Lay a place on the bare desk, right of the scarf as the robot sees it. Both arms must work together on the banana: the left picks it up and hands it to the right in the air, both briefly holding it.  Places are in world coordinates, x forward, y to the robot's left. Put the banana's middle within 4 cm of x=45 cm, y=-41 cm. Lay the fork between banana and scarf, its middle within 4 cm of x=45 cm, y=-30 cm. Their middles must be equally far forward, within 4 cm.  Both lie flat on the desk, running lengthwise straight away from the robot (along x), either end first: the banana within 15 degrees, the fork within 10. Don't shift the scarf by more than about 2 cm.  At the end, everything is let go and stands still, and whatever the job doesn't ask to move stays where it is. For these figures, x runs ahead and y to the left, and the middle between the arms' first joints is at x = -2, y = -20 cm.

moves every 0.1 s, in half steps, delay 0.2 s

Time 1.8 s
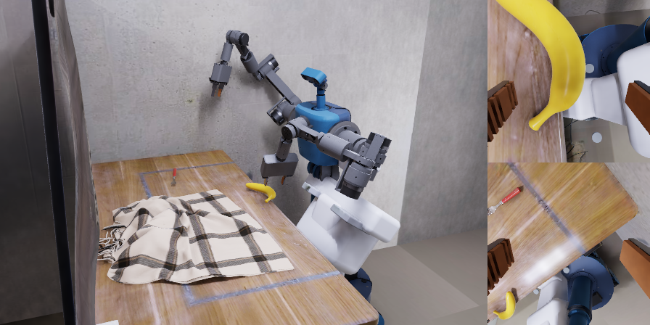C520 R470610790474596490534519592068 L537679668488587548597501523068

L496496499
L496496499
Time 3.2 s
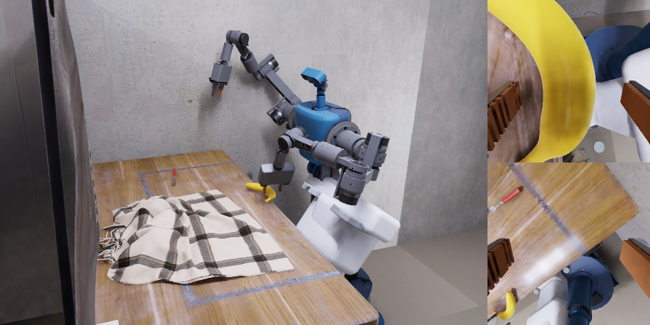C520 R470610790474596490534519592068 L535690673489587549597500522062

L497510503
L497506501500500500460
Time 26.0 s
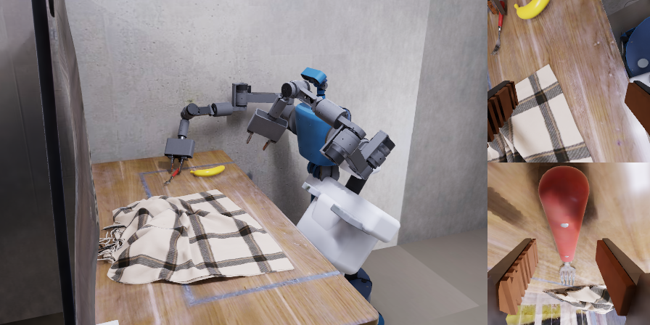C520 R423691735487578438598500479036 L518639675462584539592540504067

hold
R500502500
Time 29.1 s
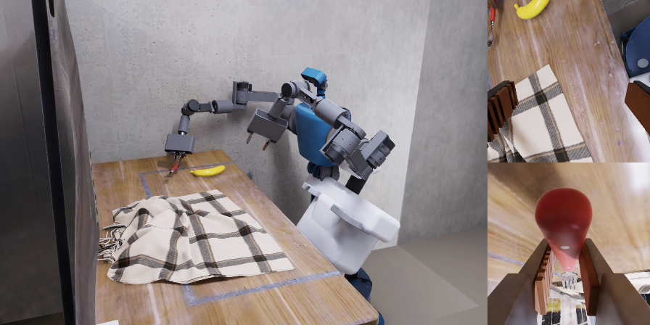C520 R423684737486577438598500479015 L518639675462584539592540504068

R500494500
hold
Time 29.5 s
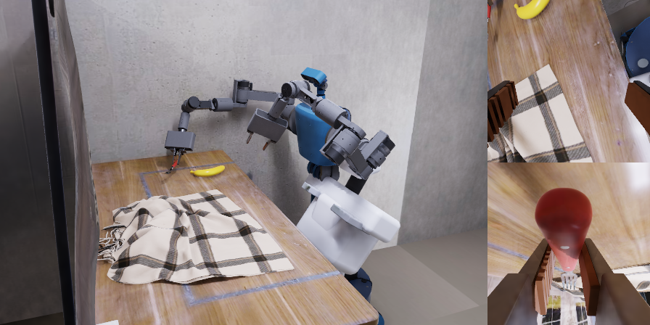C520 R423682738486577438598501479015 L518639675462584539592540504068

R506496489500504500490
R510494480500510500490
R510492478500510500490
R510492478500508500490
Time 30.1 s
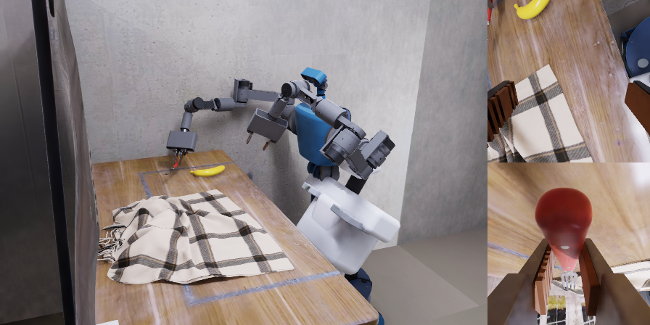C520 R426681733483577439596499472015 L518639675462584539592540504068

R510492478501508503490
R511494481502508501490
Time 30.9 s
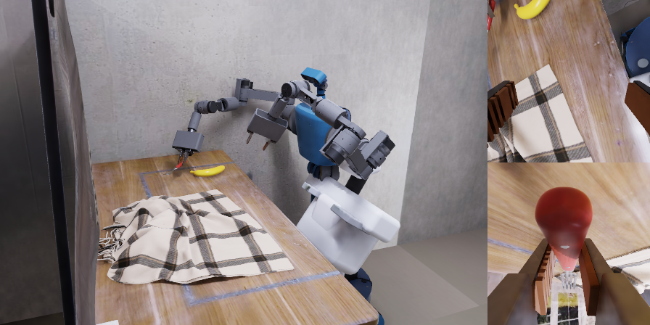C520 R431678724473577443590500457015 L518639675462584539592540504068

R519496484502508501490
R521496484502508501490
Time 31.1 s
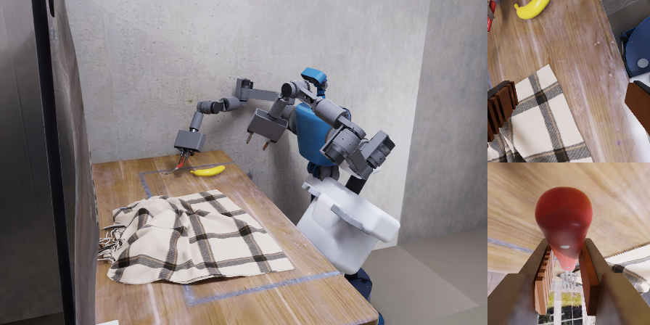C520 R433677722471577444589499454015 L518639675462584539592540504068

R523496485499508502490
R522496487499510502490
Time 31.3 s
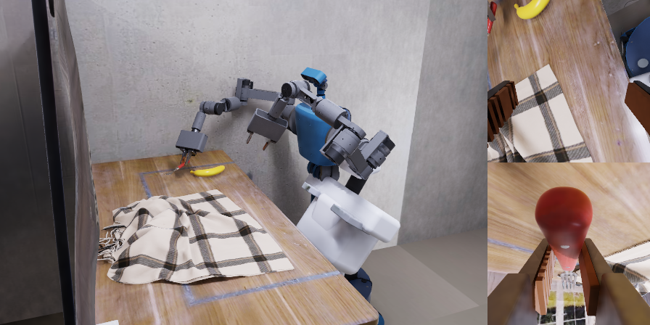C520 R436677720469578445587500451015 L518639675462584539592540504068

R522496487500510500490
R523496485500508500490
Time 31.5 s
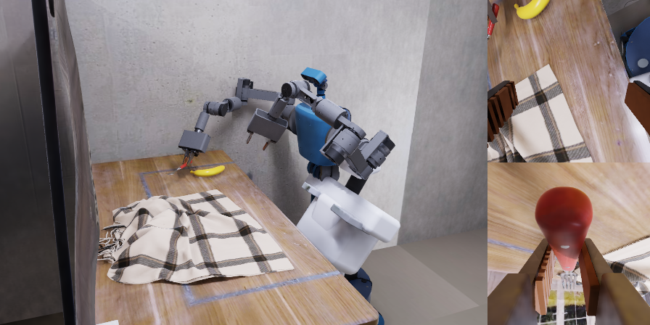C520 R438676719466577446585500447015 L518639675462584539592540504068

R523496485500508500490
R521498489500508500490
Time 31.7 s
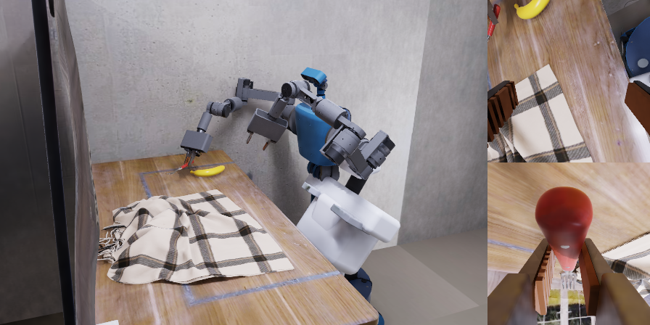C520 R440676717465577447583499444015 L518639675462584539592540504068

R525498490502508501490
R525500490502510501490
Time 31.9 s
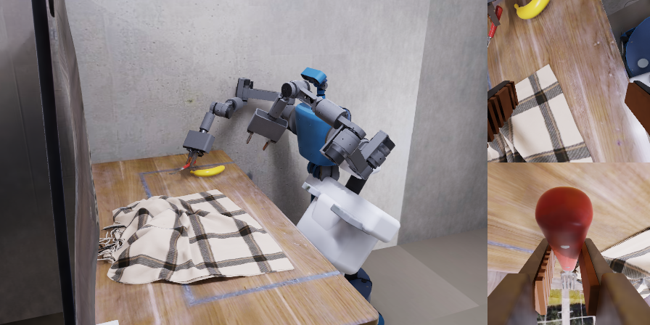C520 R443675716463577448581499441015 L518639675462584539592540504068

R525500490499510502490
R525498490499508502490
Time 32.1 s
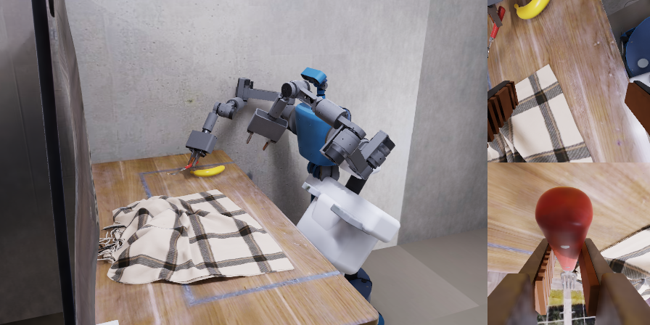C520 R446675715461577450578500438015 L518639675462584539592540504068

R524498492500508500490
R524500492500510500490
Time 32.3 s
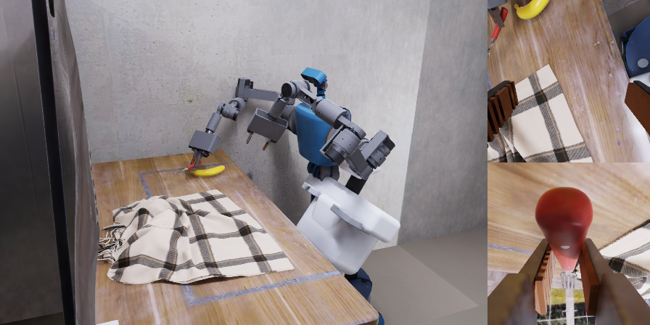C520 R448675714459577451576500435015 L518639675462584539592540504068

R526502493502508501490
R525502494502508501490
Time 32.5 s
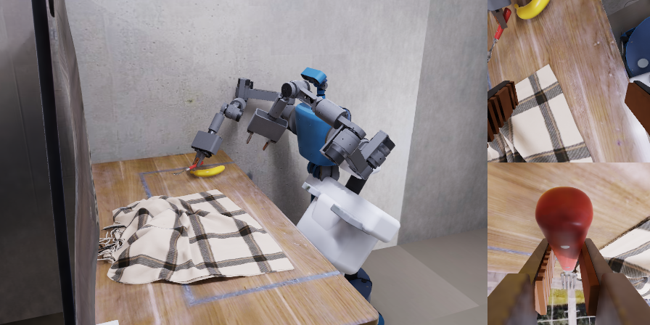C520 R451675713457577453573500432014 L518639675462584539592540504068

R525502494500510500490
R527502495500510500490
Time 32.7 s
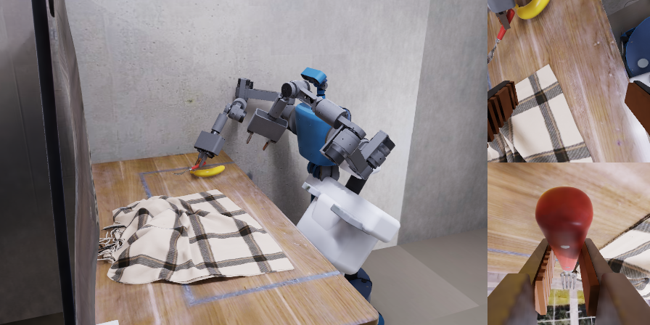C520 R454675712455577455571500430014 L518639675462584539592540504068

R527502495500508500490
R525502494500508500490
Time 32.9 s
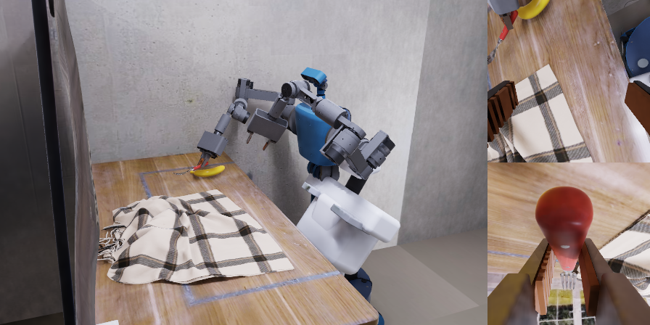C520 R457675712454577457568500427014 L518639675462584539592540504068

R525502494500510500490
R527506497499510502490
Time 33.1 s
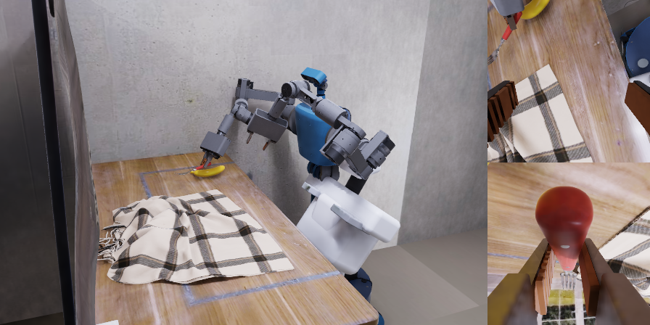C520 R459675712452577458565500424014 L518639675462584539592540504068

R526508499499508502490
R526506499502508501490
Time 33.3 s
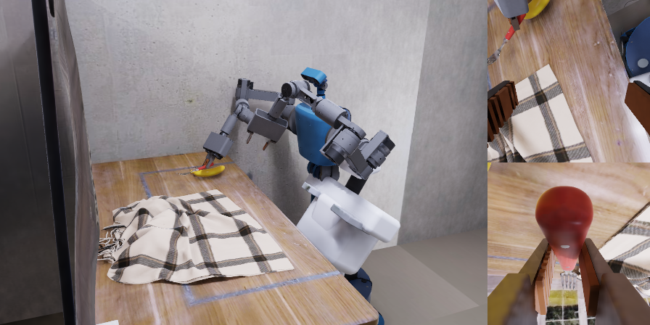C520 R462676711450577460562500422014 L518639675462584539592540504068

R526506499502510501490
R527508497500508500490
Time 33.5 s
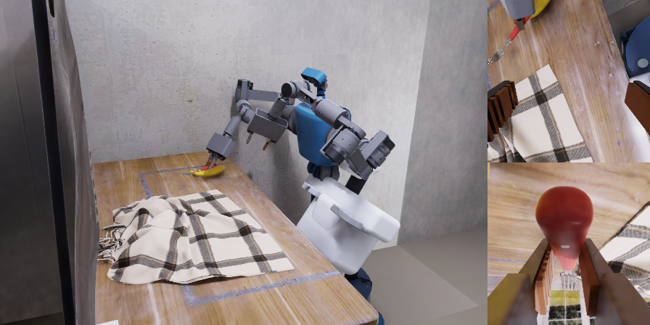C520 R465677711449577462559500420014 L518639675462584539592540504068

R527508497500508500490
R526506499500510500490
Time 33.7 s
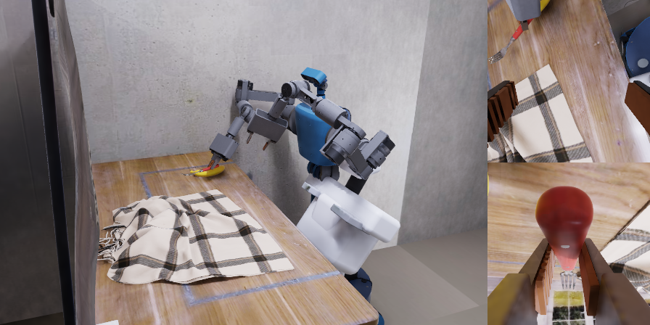C520 R468678711447577464557500418014 L518639675462584539592540504068

R525508501500508500490
R525512503500508500490
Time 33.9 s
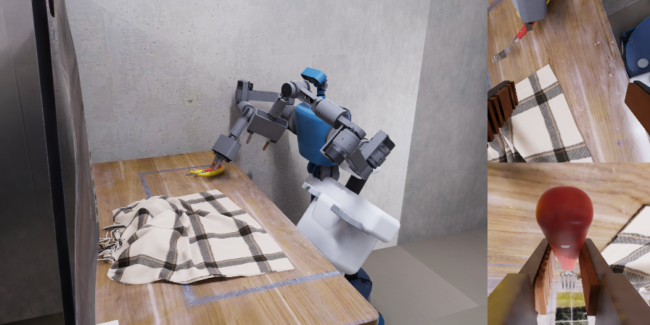C520 R471678711446577466553500415014 L518639675462584539592540504068

R525514503500510500490
R525514503500510500490
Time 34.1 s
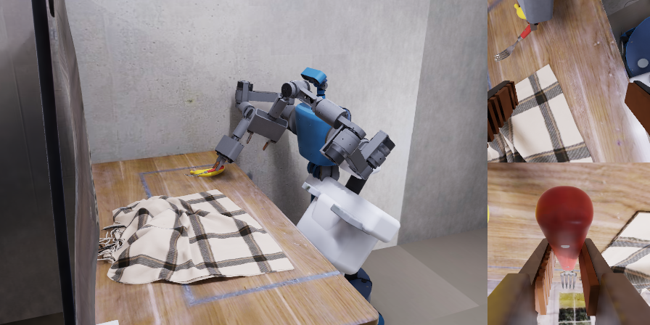C520 R473680711445577468550500414014 L518639675462584539592540504068

R525512503500510500490
R525512503500508500490
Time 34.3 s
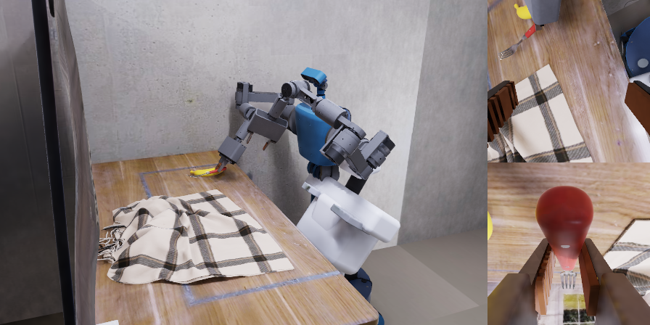C520 R476681712444577470547500412014 L518639675462584539592540504068

R523512502500508500490
R520516503500508500490
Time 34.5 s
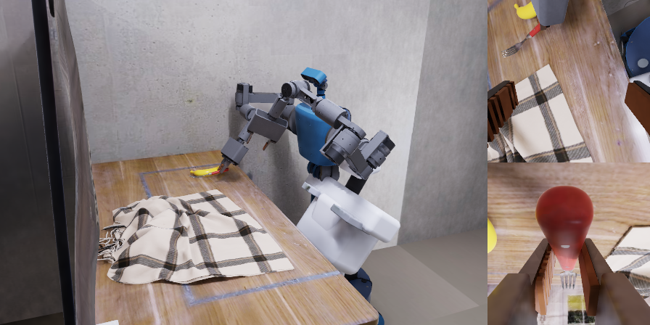C520 R479682712443577472544500410014 L518639675462584539592540504068

R519520505502506501490
R517522506500506500490
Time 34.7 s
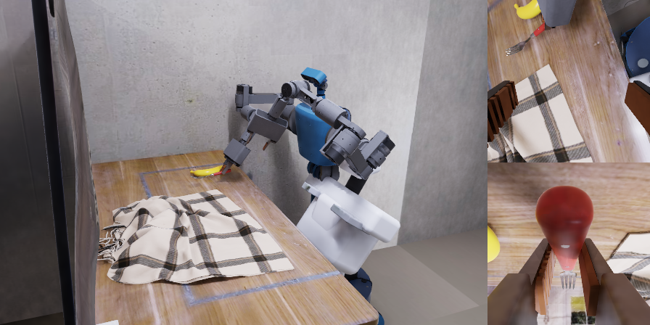C520 R481684713442577474541499409014 L518639675462584539592540504068

R517522506500506500490
R517522506500506500490
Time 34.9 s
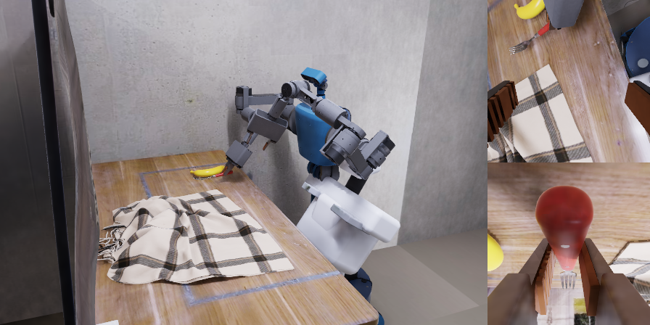C520 R482686713441577475538500408014 L518639675462584539592540504068

R519522507500506500490
R517520506500506500490
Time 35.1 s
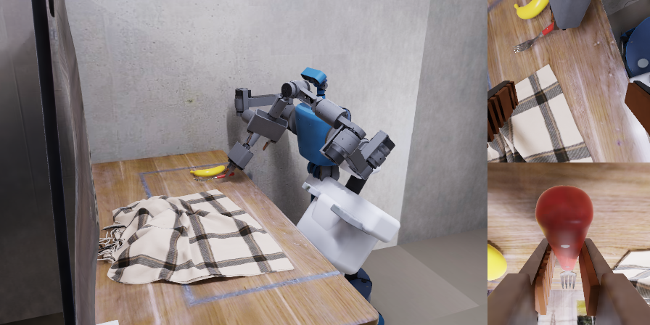C520 R484689714440577477536500407014 L518639675462584539592540504068

R510516502
R502512501
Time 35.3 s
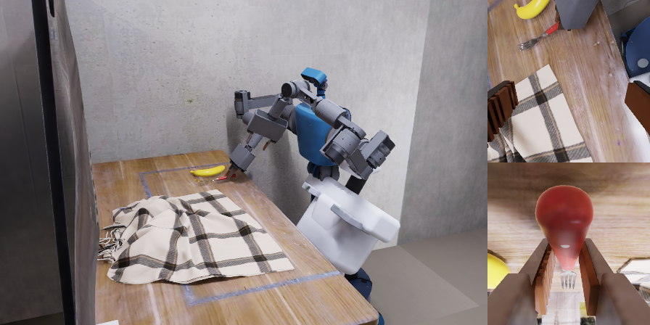C520 R486691715440577478534500406014 L518639675462584539592540504068

R500506500501500498523
R500502500500500500523
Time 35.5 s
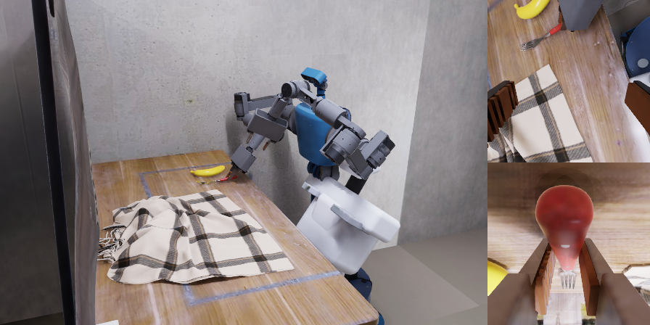C520 R486692715440577478534500406014 L518639675462584539592540504068

R500500500500500500509
hold
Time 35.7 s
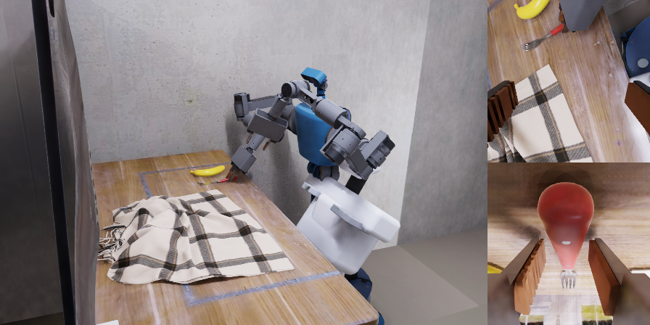C520 R486692715440577478533500406037 L518639675462584539592540504068

hold
hold
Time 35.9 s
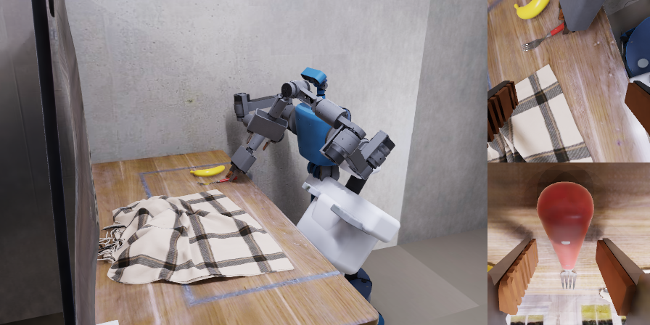C520 R487693715440577478534500406037 L518639675462584539592540504068

R502488501
R504476501
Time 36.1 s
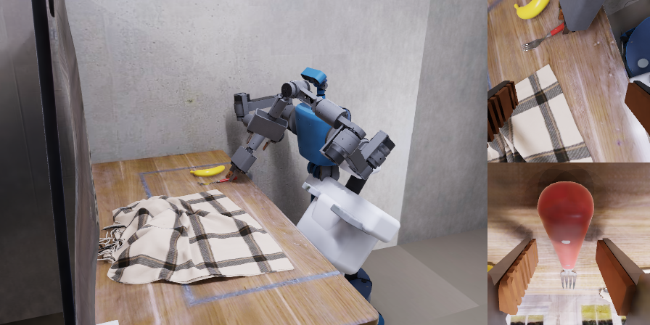C520 R487693715440577478534500406037 L518639675462584539592540504068

R504472501
R504472501
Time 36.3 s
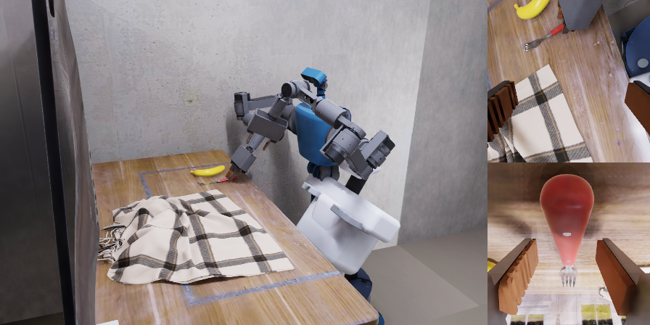C520 R487690715440577479534500406037 L518639675462584539592540504068

R502472501
R502472501
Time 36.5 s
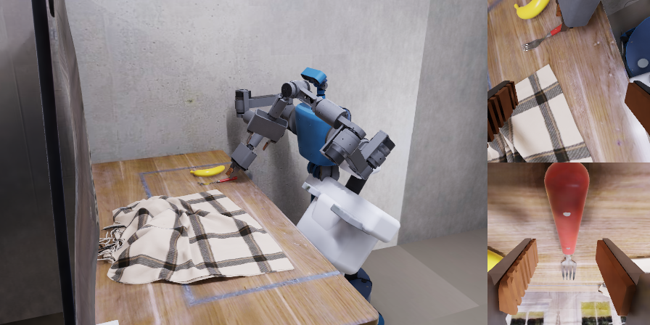C520 R487687715440577479534500406037 L518639675462584539592540504068

R504472501
R504472501
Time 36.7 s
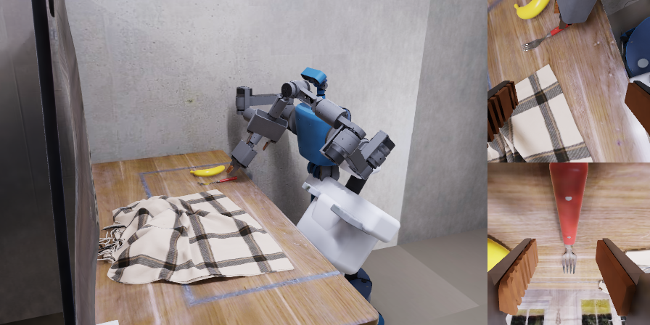C520 R488684716440577479533500406037 L518639675462584539592540504068

R502482501
R502482501
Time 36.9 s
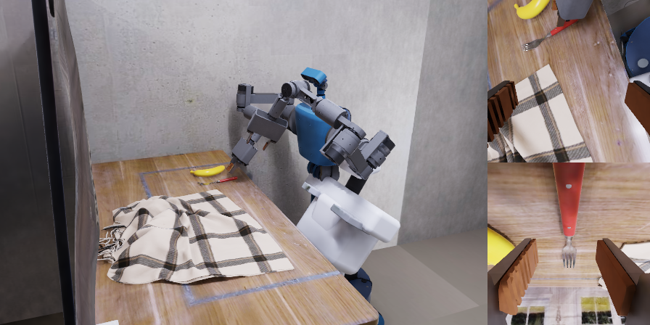C520 R488681716440577479534500406037 L518639675462584539592540504068

R504476501
R504472501
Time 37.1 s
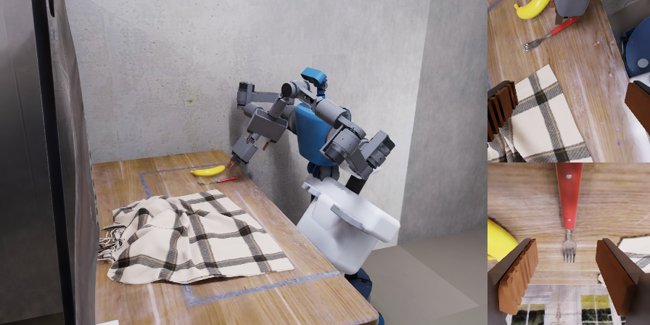C520 R488680716440577479534500406037 L518639675462584539592540504068

R504472501
R504472501
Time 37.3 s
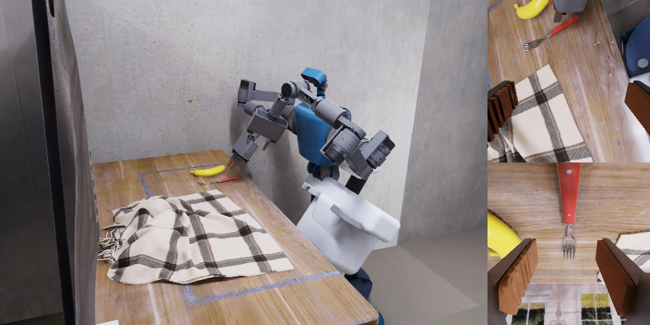C520 R489677716440577479534500406037 L518639675462584539592540504068

R504472500
R504472500
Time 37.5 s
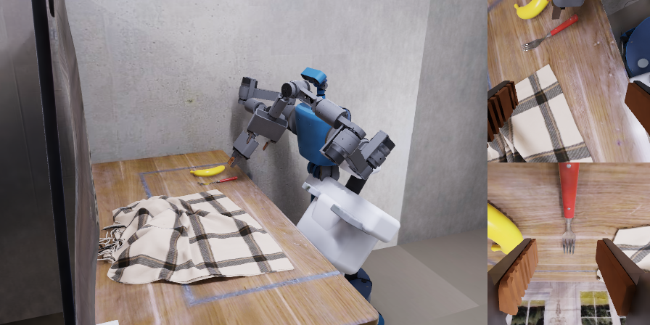C520 R489674716440577479534500406037 L518639675462584539592540504068

R504472501
R502484501
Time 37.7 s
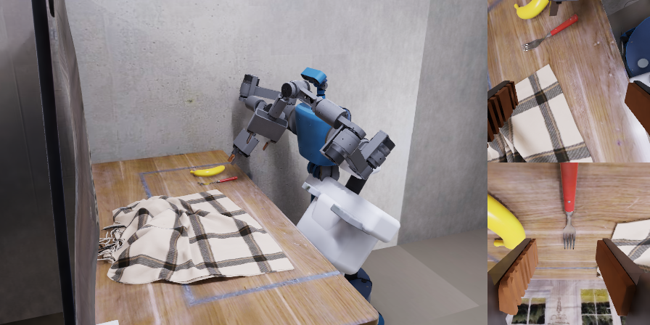C520 R490671716440577479533500406037 L518639675462584539592540504068

R500494500
hold
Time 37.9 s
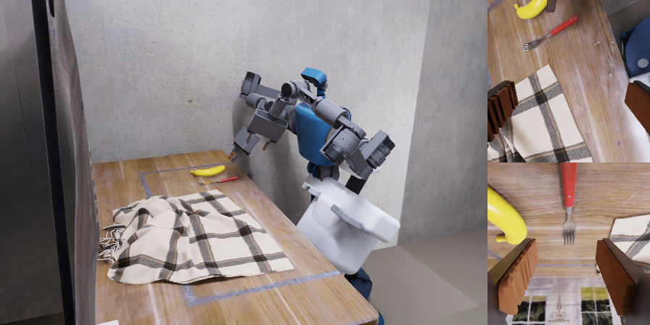C520 R490669716440577479533500406037 L518639675462584539592540504068

hold
hold
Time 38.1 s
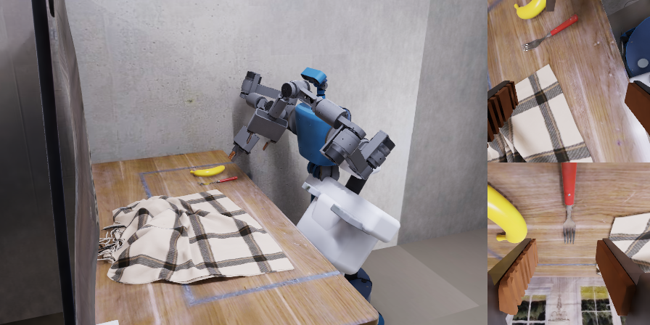C520 R490669716440577479533500406037 L518639675462584539592540504068

hold
hold
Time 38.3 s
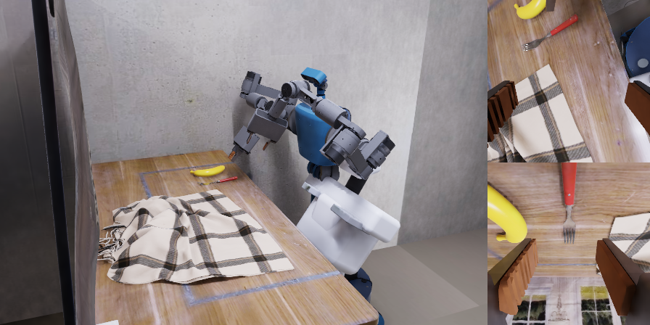C520 R490669716440577479533500406037 L518639675462584539592540504068

hold
hold
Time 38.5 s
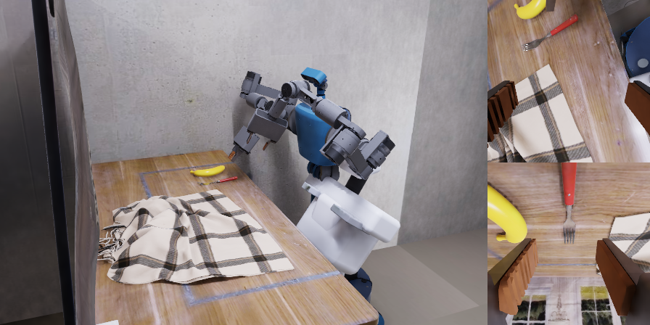C520 R490669716440577479533500406037 L518639675462584539592540504068

hold
hold
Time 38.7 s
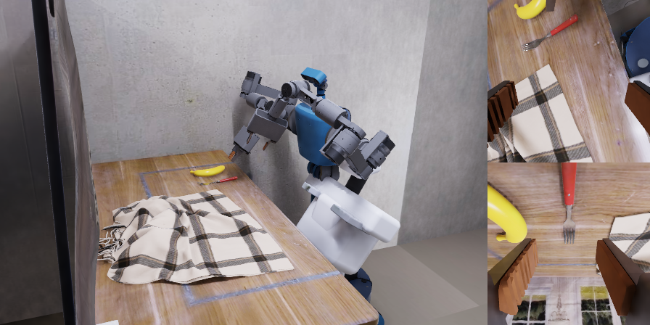C520 R490669716440577479533500406037 L518639675462584539592540504068

hold
hold
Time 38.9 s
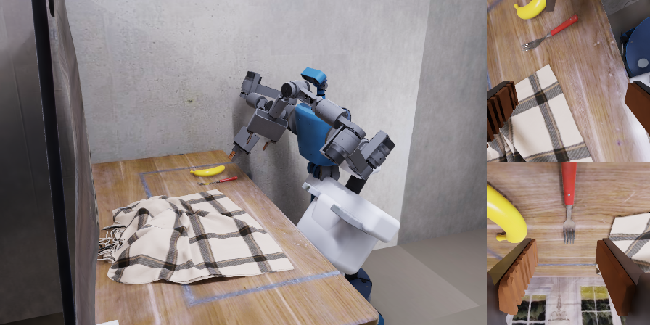C520 R490669716440577479533500406037 L518639675462584539592540504068

hold
hold
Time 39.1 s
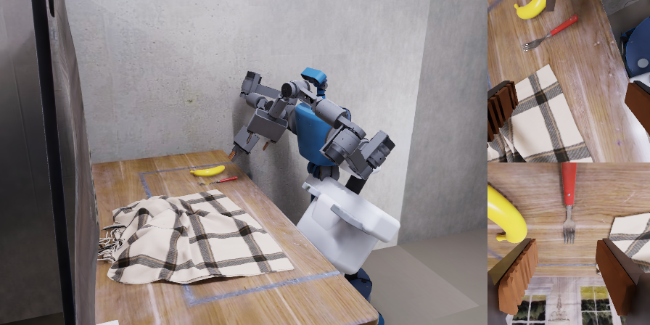C520 R490669716440577479533500406037 L518639675462584539592540504068

done
